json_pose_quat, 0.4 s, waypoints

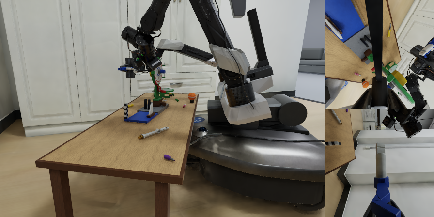R 524 3 528, 21 98 2, 0 -2 100, 13. L 335 111 544, 10 -81 -57, 73 -33 60, 20. Camera 76 1048 600, 21 -95 -25, -98 -21 0
{"right": {"position": [0.524, 0.003, 0.528], "rotation": [0.076, 0.074, 0.696, 0.711], "gripper": 0.013}, "left": {"position": [0.335, 0.111, 0.544], "rotation": [0.439, 0.803, 0.376, -0.144], "gripper": 0.020}}

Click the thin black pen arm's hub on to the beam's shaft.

{"right": {"position": [0.497, -0.068, 0.429], "rotation": [0.097, 0.027, 0.742, 0.663], "gripper": 0.000}, "left": {"position": [0.330, 0.068, 0.497], "rotation": [0.419, 0.882, 0.182, -0.116], "gripper": 0.000}}
